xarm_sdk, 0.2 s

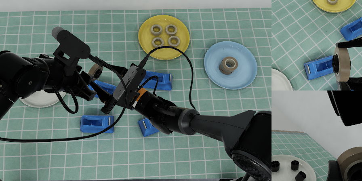R 293 72 206, 60 80 0, 76 -57 32, 50. L 265 100 267, 43 -34 -84, -63 -77 -1, 30. Camera -1 0 858, 35 -3 -93, -3 -100 3
right.set_servo_cartesian([293.3, 71.8, 206.1, 90.9, -71.3, 142.0])
right.set_gripper_position(424)
left.set_servo_cartesian([264.9, 100.5, 266.8, -179.5, -33.2, -39.6])
left.set_gripper_position(259)

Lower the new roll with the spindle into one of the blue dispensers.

right.set_servo_cartesian([293.3, 71.8, 206.1, 90.6, -71.3, 142.3])
right.set_gripper_position(378)
left.set_servo_cartesian([275.2, 97.3, 256.7, -179.5, -33.2, -38.7])
left.set_gripper_position(253)
